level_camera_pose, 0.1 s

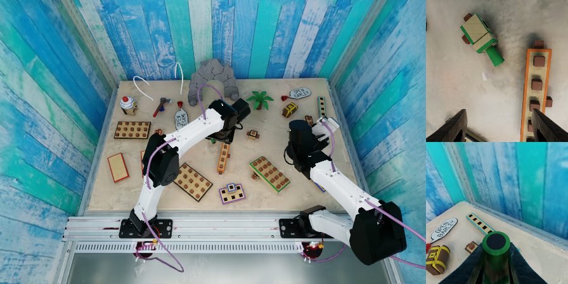R 385 721 463, 73 22 65, 63 15 -76, 17. L -2 821 488, -16 95 28, 96 21 -17, 54. Camera 943, -2 87 49, 100 2 0
R596680366573522565563515424017 L499705372484595528596521483054

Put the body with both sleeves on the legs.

R596680366573522565563515424000 L499708379491596526599507508055
